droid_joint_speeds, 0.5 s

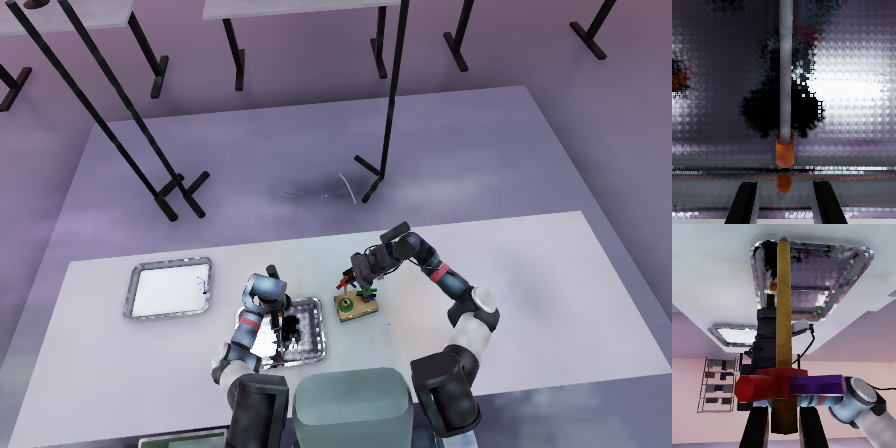R joints -66 -52 32 -90 -107 71 31, 387 -30 308, -10 78 -62, -99 -13 0, 17. L joints -46 33 -17 -76 35 90 -116, 390 245 53, 0 0 -100, -6 100 0, 31. Camera -94 23 1422, 53 -3 -85, -9 -100 -2

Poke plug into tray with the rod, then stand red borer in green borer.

[0.00, 0.00, 0.00, 0.00, 0.00, 0.00, 0.00, 1.00, -0.03, -0.07, -0.04, 0.27, -0.04, -0.20, 0.08, 1.00]
